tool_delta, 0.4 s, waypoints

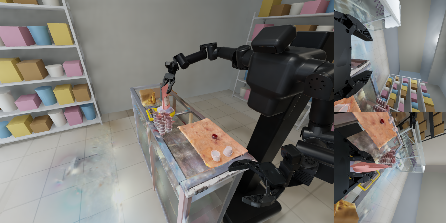R -19 420 1006, -29 65 -71, -93 0 38, 33. L 229 474 284, -96 27 -3, -3 -1 100, 103. Camera 618, 0 51 86, 100 0 0

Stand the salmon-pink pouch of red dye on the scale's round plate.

R492500506500500500467
